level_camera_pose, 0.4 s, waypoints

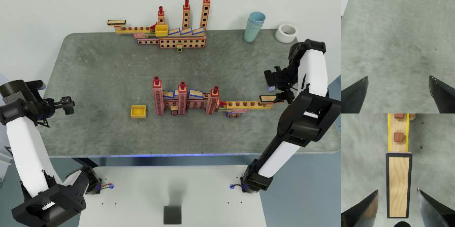R 408 680 447, -3 100 -1, -2 1 100, 45. L -414 619 365, -10 82 56, 98 -1 18, 74. Camera 823, -1 88 48, 100 1 0
R602670362497600499498501600045 L396655341490582556598499518074

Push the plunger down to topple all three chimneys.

R602676362498600500498500600046 L396655341490582556598499518075
